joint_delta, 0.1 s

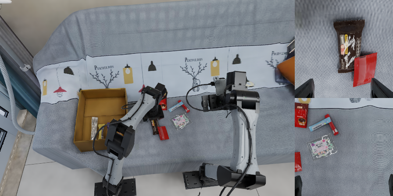R joints -13 77 98 -84 -7 -12, 273 -271 303, 48 1 -88, 2 -100 -1, 98. L joints -36 118 104 -77 1 -41, 315 0 104, -3 -1 -100, 9 -100 1, 64. Camera -89 48 985, 53 -3 -85, -10 -99 -3

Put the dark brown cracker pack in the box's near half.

L489518479547487473501
